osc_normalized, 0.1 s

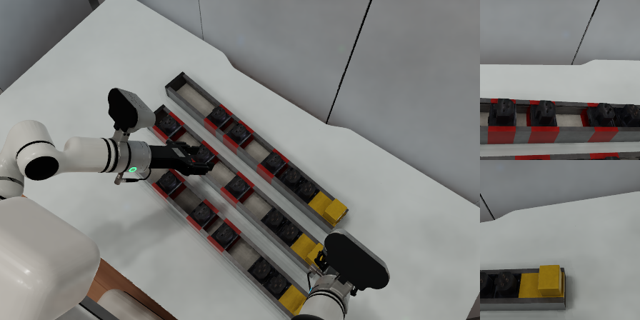R 377 -266 157, 57 -1 -82, -12 -99 -7, 54. L 392 75 162, 62 -40 -67, -28 -92 29, 52. Camera 135 -207 990, 33 24 -91, 58 -81 0

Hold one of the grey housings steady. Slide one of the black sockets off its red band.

[-0.105, 0.013, -0.045, -0.008, 0.137, 0.004, -0.68, -0.079, -0.114, -0.052, 0.095, 0.112, 0.025, -0.62]
